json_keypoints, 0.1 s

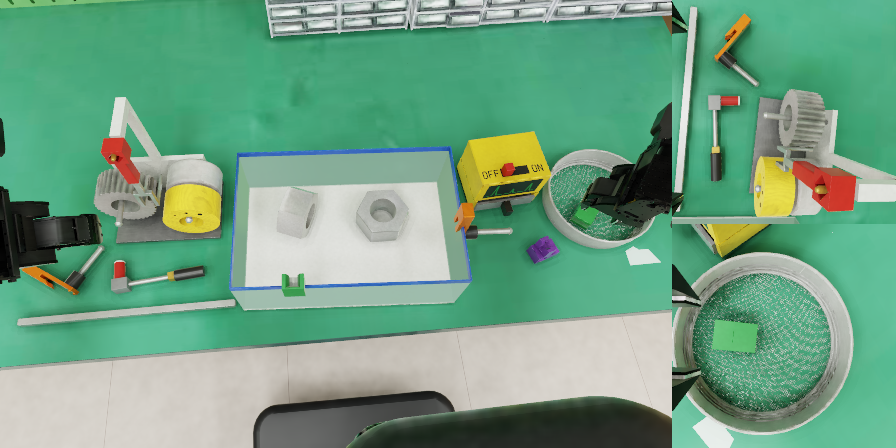R 480 -447 99, 23 -16 -96, -59 -81 -1, 47. L 446 402 257, 39 3 -92, 7 -100 0, 106. Camera 151 58 862, 41 -4 -91, -10 -99 0
{"right": {"points": [452.5, -428.2, 214.1, 500.0, -420.2, 99.1, 460.4, -474.7, 98.7]}, "left": {"points": [398.6, 399.4, 366.9, 450.3, 339.5, 256.8, 441.4, 465.4, 256.5]}}

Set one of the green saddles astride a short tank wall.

{"right": {"points": [458.4, -427.3, 204.7, 504.8, -421.2, 89.4, 464.1, -473.3, 89.2]}, "left": {"points": [398.6, 399.2, 366.7, 450.3, 339.2, 256.7, 441.4, 465.1, 256.3]}}
